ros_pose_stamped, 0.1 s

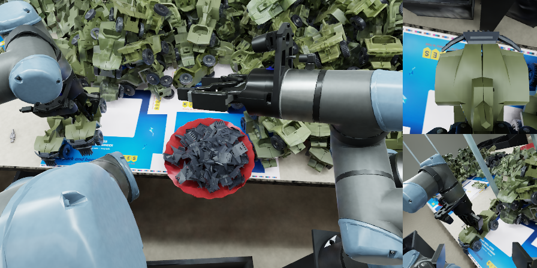R 214 48 353, 28 90 -34, 78 -42 -47, 78. L 270 354 120, -1 -6 -100, -25 97 -6, 18. Camera -118 -10 731, 53 7 -85, 12 -99 -1
right_pose: {position: {x: 0.2136, y: 0.0484, z: 0.3525}, orientation: {x: -0.763, y: -0.299, z: -0.358, w: 0.447}}
right_gripper: {position: 0.0777}
left_pose: {position: {x: 0.2705, y: 0.3544, z: 0.1204}, orientation: {x: 0.127, y: -0.991, z: 0.030, w: 0.011}}
left_gripper: {position: 0.0185}

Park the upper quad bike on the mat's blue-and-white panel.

right_gripper: {position: 0.0781}
left_pose: {position: {x: 0.2656, y: 0.3628, z: 0.1112}, orientation: {x: 0.080, y: -0.997, z: 0.016, w: 0.004}}
left_gripper: {position: 0.0005}
